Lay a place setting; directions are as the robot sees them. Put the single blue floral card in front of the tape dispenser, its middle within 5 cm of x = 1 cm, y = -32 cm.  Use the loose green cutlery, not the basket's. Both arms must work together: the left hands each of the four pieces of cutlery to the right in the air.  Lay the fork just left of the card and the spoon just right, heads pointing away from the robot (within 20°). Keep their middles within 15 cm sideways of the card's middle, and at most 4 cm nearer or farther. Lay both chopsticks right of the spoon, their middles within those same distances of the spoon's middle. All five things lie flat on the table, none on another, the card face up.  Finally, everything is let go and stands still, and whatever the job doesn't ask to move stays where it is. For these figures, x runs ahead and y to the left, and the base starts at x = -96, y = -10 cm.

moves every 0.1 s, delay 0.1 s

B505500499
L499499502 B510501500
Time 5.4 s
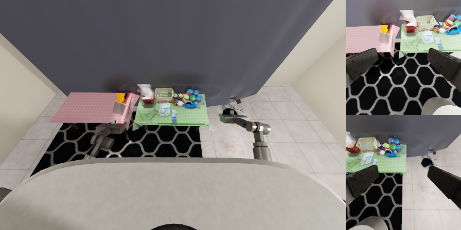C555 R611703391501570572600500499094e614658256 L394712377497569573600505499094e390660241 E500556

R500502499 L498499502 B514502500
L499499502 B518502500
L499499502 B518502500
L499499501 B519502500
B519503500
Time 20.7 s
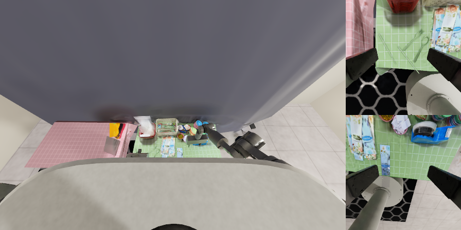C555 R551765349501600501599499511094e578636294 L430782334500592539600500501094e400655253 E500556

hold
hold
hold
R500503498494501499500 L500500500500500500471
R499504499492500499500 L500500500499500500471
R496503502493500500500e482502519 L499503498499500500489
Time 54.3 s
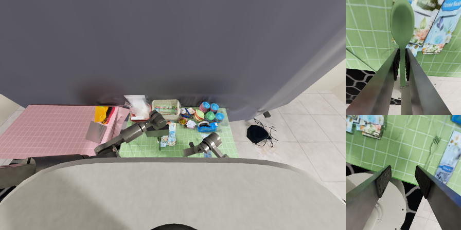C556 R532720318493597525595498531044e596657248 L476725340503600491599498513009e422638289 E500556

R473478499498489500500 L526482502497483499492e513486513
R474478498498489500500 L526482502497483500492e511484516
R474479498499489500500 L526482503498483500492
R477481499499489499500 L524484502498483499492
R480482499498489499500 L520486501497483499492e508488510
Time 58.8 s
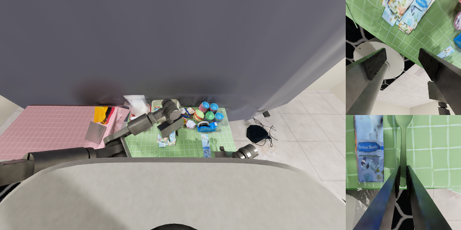C556 R590738318501595533600499499009e633652228 L501695332510599486580500560060e430630295 E500556

L439548514501501499500e453526487
L408563516502502500500e434532479
L384568516503503501500e423531471
L369563513505503503500e418525466
L362553508507504506500e419517463
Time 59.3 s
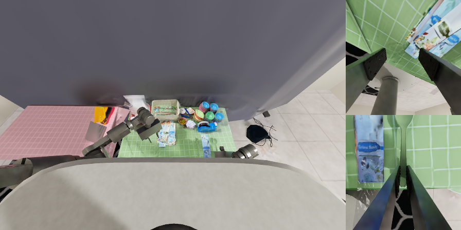C556 R590738318501595533600499499009e633652228 L457722340510599490583497556060e403642286 E500556

L373537505507505507500e429508466
L397523502506505507500e445502472
L436511500504503505500e467500483
L475504499e487500493
L495501499
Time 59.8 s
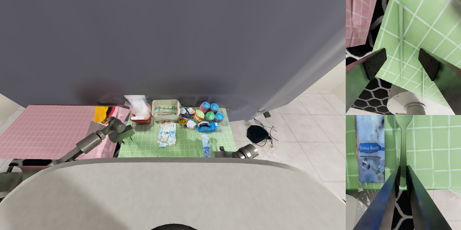C556 R590738318501595533600499499009e633652228 L406737342500600500587500550060e374646272 E500556

hold
hold
hold
R500501500 L500502500500500500471
R500502500 L500503500500500500471
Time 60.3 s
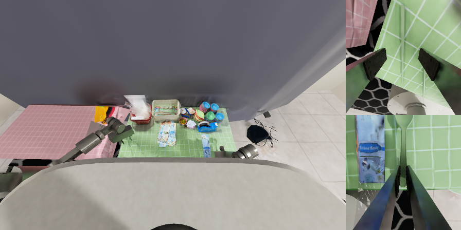C556 R590738318501594533600499499009e633652228 L405737342500600500587500550051e373646272 E500556

R500503500 L500503500500500500489
R500503500 L500503500
R500502500 L500503501
R500502500 L500504500
R500503500 L500504500
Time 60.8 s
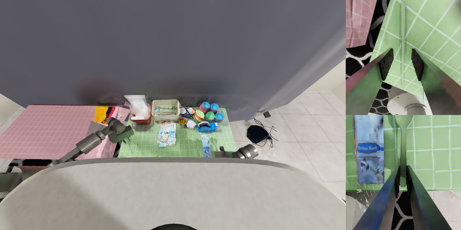C556 R590739318501594533600500498009e633652228 L405739342500600500587500550033e373646272 E500556

R500502500 L500502500
R500502500 L500502500
R500503500 L500503500
R500503500 L500503500
R500502500 L500503501
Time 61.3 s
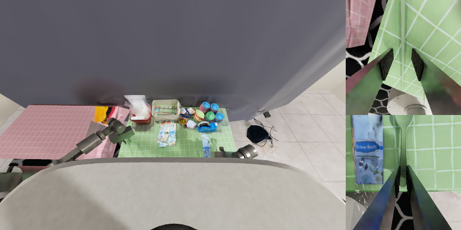C556 R590740318501595533600500498009e633652228 L405740342500600500587500550033e374646272 E500556

R500502500 L500504501
R500503500 L500503500500499500500
R500503500 L500503500
L500502500
R500502500 L500502500
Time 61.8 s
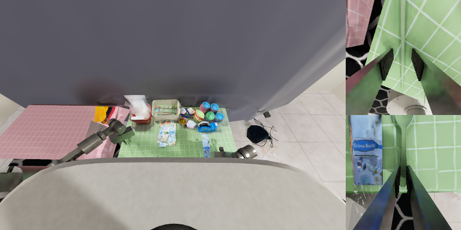C556 R590741318501595533600500498009e632652228 L405742341500600500586500550033e374646272 E500556

R500502500 L500503500
R500502500 L500503500
R500503500 L500503500
R500503500 L500504500
R501502500 L500504500
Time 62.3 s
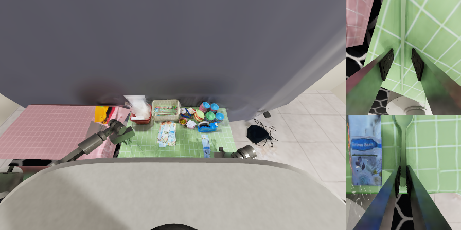C556 R590742318501595533600500498009e632652228 L405743341500600500586500551033e375646272 E500556

R500502500 L500503500
L500502501
R500500500 L500500500
hold
hold
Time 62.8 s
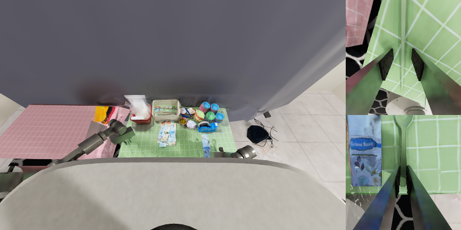C556 R590743318501594533600500498009e632652228 L406744341500600500586500551033e375646272 E500556

hold
hold
R500501500500500500536 L500501501500500500468
R500501500500500500536 L500501501500500500468
R500500500500500500521 L500500499500500500487
L500500500500500500504
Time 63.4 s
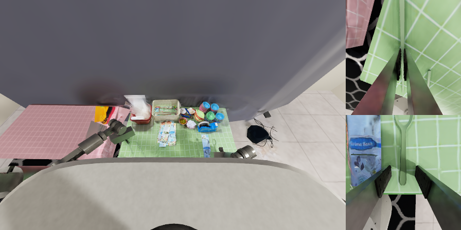C556 R590743318501595533600500498044e632652228 L405743342500600500586500551004e375646272 E500556

L500500500
hold
hold
hold
L500500500500500500496
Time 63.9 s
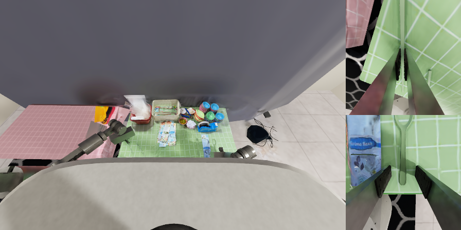C556 R590743318501595533600500498044e632652228 L405743342500600500586500551005e375646272 E500556

hold
hold
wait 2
R494485500500498500500 L506489500
R489471500499497500500 L511477500499499499498
R475469499499494500500 L525473500
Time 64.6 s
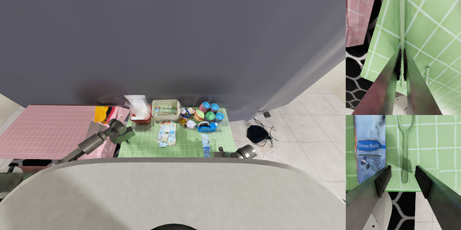C556 R588738318500595532600500500044e632653229 L407740341500600500586500551004e376646272 E500556

R462471499499492499500 L538473501499499499498
R457471500499491499500 L542474500498499498498
R457471500498491500500 L541474501498498498498
R457470500498491500500 L541473501498498499498
R457470501499491500500 L542473501498499499498
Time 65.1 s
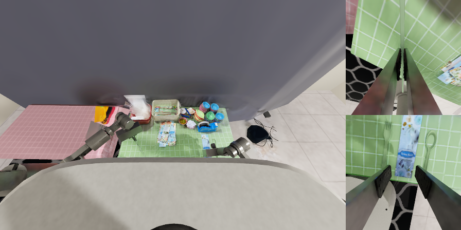C556 R568722317497596529599499515044e623655237 L426726341503600496584500554004e386646277 E500556

R457471500499491500500 L543473501498499499498
R457471500498492500500 L542473501498499499498
R456470500498492500500 L542473501498499498498
R457470500499491499500 L542473501499498498498
R456470500499491500500 L542473501499498499498
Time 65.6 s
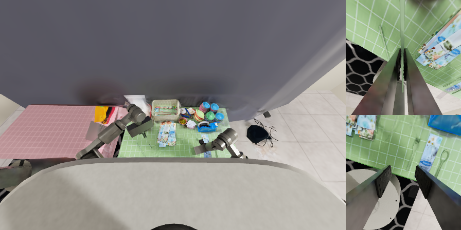C556 R545707317493597525595499531044e607656251 L449711342505600493583500556004e401643285 E500556

R457470500499491500500 L543473500498499499498
R456470500499491500500 L543473501498499498498
R456470500498491500500 L542473501498499498498e522483519
R457470500498491499500 L542472500498499499498e520480522
R457470500499491499500 L541472501499499499498
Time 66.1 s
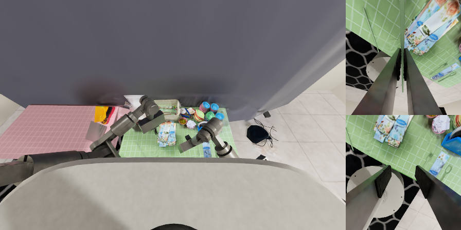C556 R523691316490597521589499546044e588652265 L472697342507599490581500559004e417636293 E500556

R461470500499491500500 L536475502499498498498
R467471500499491500500 L531478501498498498498
R479472503499493500500 L524470490e507484515
R490472507499495500500 L520461480e500487514
R494472508e493484526 L518459478
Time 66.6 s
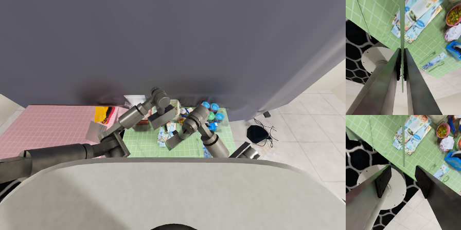C556 R506675317488598517581499559044e571644277 L489681339510599487579500561004e427627300 E500556

R494472508e493483526 L517460478
R496484505 L510478487
R498497501 L503495497e496496506
Le494497506
hold
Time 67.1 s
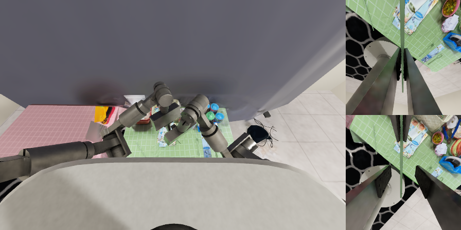C556 R505667320488598517580499561044e569638285 L494669332510599487580500561004e430624302 E500556

hold
hold
R500501500500500500460
R500501500500500500460
R500501500500500500476
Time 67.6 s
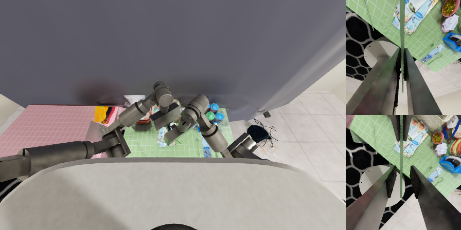C556 R505667320488598517579499561014e569638285 L494668332510599487579500561004e430624303 E500556

hold
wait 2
L500500500499500500540
L500499500499500500540
L500499500500499500540
L500500500500499500519e494498505
